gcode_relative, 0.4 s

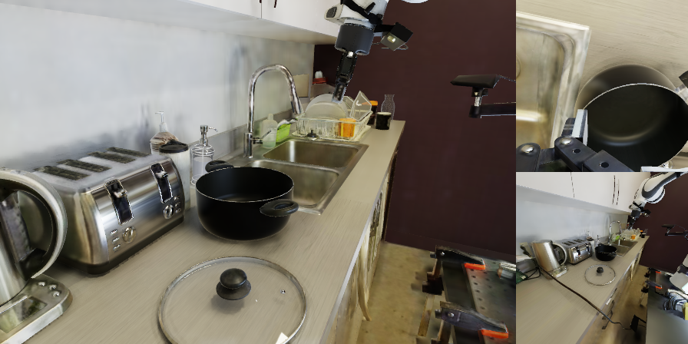R 462 -118 302, 19 11 -98, -17 98 8, 87. Camera 327 646 396, 38 -87 -33, -92 -40 0

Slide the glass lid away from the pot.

G91 G1 X10.3 Y44.9 Z-20.9 A-1.1 B1.2 C4.1 S86.6
